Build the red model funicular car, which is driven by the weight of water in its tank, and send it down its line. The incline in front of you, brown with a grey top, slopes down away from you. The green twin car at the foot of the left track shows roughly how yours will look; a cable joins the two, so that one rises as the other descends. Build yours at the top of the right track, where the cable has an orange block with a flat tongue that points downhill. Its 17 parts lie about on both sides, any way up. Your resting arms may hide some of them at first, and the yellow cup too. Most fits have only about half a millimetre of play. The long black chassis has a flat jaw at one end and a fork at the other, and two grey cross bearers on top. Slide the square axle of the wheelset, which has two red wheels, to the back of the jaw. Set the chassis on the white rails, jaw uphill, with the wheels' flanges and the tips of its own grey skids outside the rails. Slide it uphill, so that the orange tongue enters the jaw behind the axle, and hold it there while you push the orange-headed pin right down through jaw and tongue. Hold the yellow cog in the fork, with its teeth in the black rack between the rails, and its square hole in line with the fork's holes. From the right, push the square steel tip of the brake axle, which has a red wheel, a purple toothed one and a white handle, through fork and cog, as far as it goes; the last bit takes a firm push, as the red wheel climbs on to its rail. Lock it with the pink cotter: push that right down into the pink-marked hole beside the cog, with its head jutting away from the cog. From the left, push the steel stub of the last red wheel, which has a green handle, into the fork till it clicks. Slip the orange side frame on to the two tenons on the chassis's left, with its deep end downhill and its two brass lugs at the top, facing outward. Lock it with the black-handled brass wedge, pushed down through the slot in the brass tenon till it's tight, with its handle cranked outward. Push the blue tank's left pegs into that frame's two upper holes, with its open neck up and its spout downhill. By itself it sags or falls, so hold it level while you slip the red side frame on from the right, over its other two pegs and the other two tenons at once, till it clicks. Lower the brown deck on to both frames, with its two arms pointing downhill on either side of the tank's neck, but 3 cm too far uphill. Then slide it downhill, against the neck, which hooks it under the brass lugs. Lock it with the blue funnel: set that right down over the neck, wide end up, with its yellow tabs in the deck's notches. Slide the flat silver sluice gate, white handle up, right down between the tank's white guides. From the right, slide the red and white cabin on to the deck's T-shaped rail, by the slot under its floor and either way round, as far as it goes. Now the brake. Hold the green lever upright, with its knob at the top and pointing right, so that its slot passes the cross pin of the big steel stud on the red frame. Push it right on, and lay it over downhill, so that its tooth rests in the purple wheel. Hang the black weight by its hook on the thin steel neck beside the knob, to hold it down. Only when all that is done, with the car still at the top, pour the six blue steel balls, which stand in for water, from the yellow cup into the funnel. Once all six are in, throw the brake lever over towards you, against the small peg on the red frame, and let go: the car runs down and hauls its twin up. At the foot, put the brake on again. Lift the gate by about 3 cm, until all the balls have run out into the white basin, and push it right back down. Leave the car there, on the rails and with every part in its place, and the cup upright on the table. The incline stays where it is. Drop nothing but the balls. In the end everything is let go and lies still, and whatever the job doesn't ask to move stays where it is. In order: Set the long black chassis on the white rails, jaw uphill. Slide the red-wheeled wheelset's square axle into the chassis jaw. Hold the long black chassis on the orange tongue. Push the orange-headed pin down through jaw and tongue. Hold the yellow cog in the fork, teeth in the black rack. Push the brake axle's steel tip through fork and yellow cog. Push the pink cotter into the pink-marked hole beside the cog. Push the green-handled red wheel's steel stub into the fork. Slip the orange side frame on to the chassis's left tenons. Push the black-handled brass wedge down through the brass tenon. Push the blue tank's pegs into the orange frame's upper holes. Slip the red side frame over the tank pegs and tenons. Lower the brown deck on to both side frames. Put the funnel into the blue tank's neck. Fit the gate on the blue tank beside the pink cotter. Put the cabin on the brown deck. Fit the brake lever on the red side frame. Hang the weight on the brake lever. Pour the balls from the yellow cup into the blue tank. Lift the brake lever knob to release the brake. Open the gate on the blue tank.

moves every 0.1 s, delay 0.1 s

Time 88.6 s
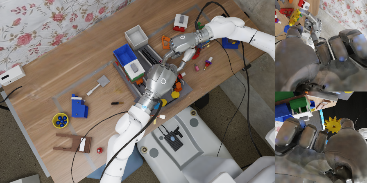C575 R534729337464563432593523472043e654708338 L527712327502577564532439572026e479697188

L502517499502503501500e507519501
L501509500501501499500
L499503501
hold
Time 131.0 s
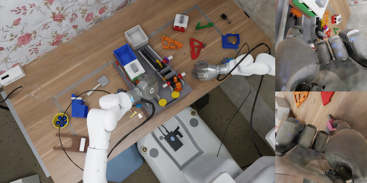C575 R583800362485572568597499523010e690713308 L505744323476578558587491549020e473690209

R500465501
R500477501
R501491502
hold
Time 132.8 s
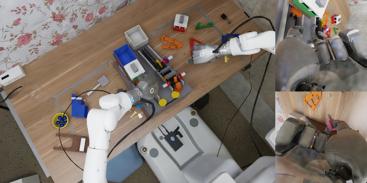C575 R570766362500594533598506483009e680712320 L505744323476578558587491549020e473690209

R469465507478521504494
R469470505477520504494
R469474505478520505494
R469482504478521505494
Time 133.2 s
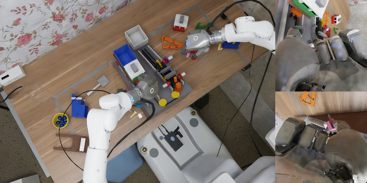C575 R558753364500600501588500453009e671715325 L505744323476578558587491549020e473690209

R470488503477521504494
R470495503476520504494
R470499503476520504494
R470506502476521504494e480510501
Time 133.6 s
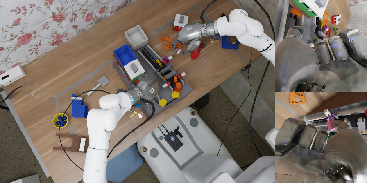C575 R547750365490595470571486431009e661720327 L505744323476578558587491549020e473690209

R470511501476521504494e482509500
R473515502478519503494
R474517501479518503494
R477515501482516503494
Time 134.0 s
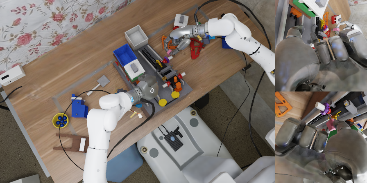C575 R536754366473580446550464422009e653725326 L505744323476578558587491549020e473690209

R480515500484513503494
R485512501488510502494
R488511501490508502494
R491507500493506501494
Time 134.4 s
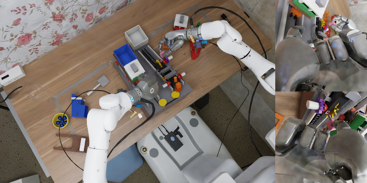C575 R528760367459566437538449423009e646730323 L505744323476578558587491549020e473690209

R495505500496504501494
R497502500
hold
hold
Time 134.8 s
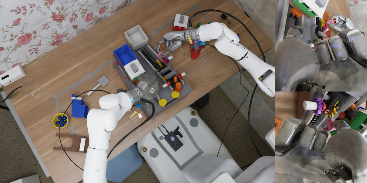C575 R527761367456563436535447423009e645732322 L505744323476578558587491549020e473690209

hold
R499503499501501499494
R499505498503502499494
R498505496503501499494
R499503496
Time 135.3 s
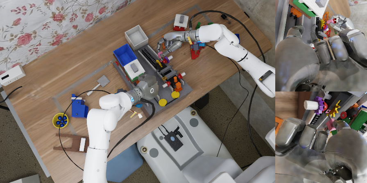C575 R527762367456565438533448421009e645732321 L505744323476578558587491549021e473690209

R499501498
hold
hold
R500503498501501500495
R501505497
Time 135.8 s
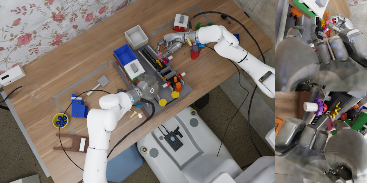C575 R527763367456566439533449421009e645733321 L505744323476578558587491549021e473690209

R502507495
R502507496
R501503498
hold
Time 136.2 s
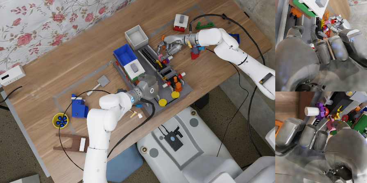C575 R527765365456566440532449420009e646734319 L505744323476578558587491549021e473690209

hold
hold
R500502499500501499495
R501505498499501499495
R501506497
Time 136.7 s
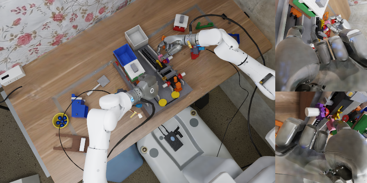C575 R527765365455566440531449420008e646734319 L505744323476578558587491549021e473690209

R502507496
R502508496498500499495
R502507496
R501504497
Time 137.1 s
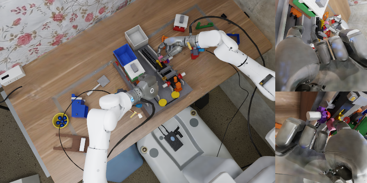C575 R528768364455566440531448420008e647735318 L505744323476578558587491549021e473690209

R501504497
R501504497
R501504497
R501504497
R501504497
R501503498
R501503498
R501503498
R501503498
R501503498
R501503498
R501503498
R501502498500500500514
R500502499500500500506
R500501499500500500512
R499497502500500500509
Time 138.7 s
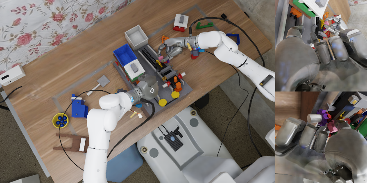C575 R528769364456566439531447421016e647735318 L505744323476578558587491549021e473690209

R501491506501500500511
R504486512501500501507
R509478520
R513473527
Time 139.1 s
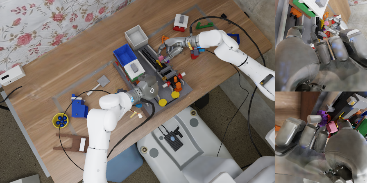C575 R530767365457565437531445422025e648734319 L505744323476578558587491549021e473690209

R513476522
R512482513
R520483507
R530480507
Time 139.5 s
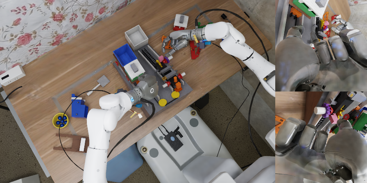C575 R536761369456565437532446422025e652731321 L505744323476578558587491549021e473690209

R539475510
R543473509
R540475509
R534478508
